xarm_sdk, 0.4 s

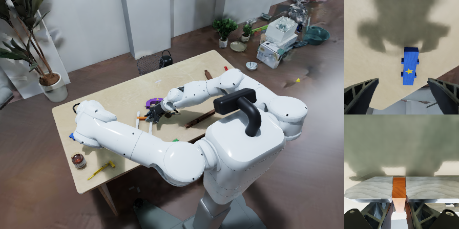R 537 137 19, 32 64 -70, -90 44 0, 12. L 540 470 81, 36 28 -89, -66 75 -3, 67. Camera -277 364 1099, 56 -27 -78, -43 -90 0
right.set_servo_cartesian([537.2, 136.7, 19.0, -179.9, 45.2, -116.4])
right.set_gripper_position(127)
left.set_servo_cartesian([539.8, 470.0, 81.1, -178.2, 26.9, -138.1])
left.set_gripper_position(720)

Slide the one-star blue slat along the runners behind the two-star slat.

right.set_servo_cartesian([537.0, 136.7, 19.0, -179.8, 45.3, -116.4])
right.set_gripper_position(0)
left.set_servo_cartesian([556.4, 503.0, 65.4, -180.3, 30.1, -141.0])
left.set_gripper_position(724)
